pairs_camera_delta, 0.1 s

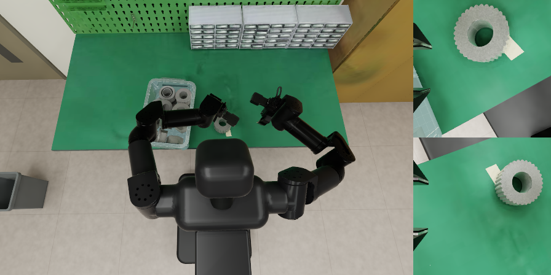R 299 -103 1193, -21 22 95, 40 -87 29, 54. L 16 -97 1210, -12 28 95, -51 80 -30, 49. Camera 1261, -1 -32 -95

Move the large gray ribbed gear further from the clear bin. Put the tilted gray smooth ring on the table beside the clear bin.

R: position x=-17 y=+0 z=+0 rotation rx=+0.0 ry=-0.4 rz=-1.5 grip=-1 | L: position x=-29 y=-15 z=-20 rotation rx=+1.5 ry=-2.0 rz=+2.2 grip=+1
